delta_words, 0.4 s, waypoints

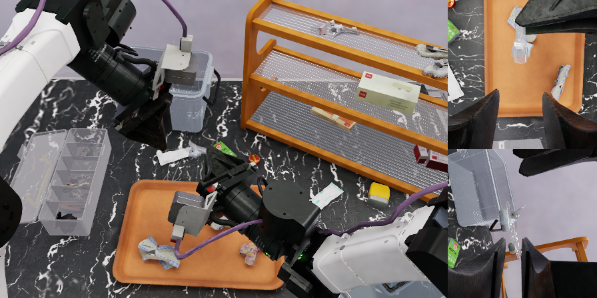R -22 531 445, -69 -7 72, 28 -94 18, 15. L -94 500 459, 68 73 -8, -4 -6 -100, 39. Camera 734, 0 76 65, 100 0 0

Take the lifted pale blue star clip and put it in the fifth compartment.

R down 4 tipright 1 close 3 L right 35 down 30 near 4 tipaway 0 open 1
